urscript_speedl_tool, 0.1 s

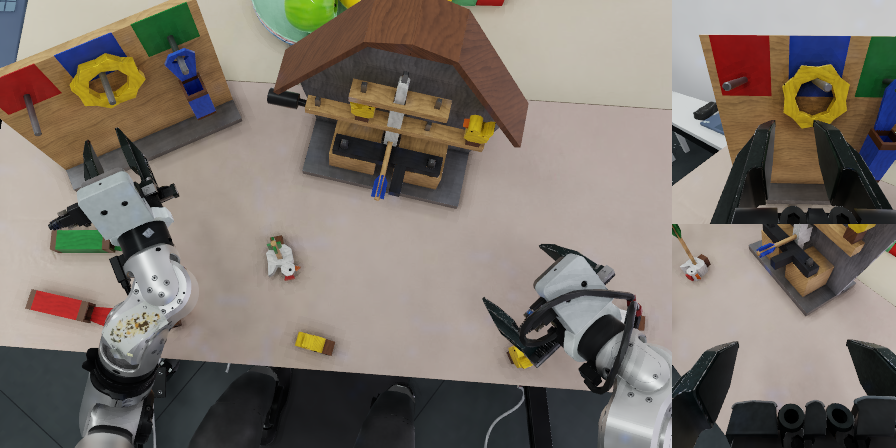R 196 677 106, -50 60 63, 74 -8 66, 82. L -239 627 239, -42 0 91, 91 -1 42, 29. Camera 820, 0 97 24, 100 0 0

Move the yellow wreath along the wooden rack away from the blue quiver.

speedl(in_tool([0.000, 0.000, 0.000, 0.00, 0.00, 0.00]), a=5) # right
rq_move(0) # right
speedl(in_tool([0.000, 0.000, 0.000, 0.00, 0.00, 0.00]), a=5) # left
rq_move(163) # left
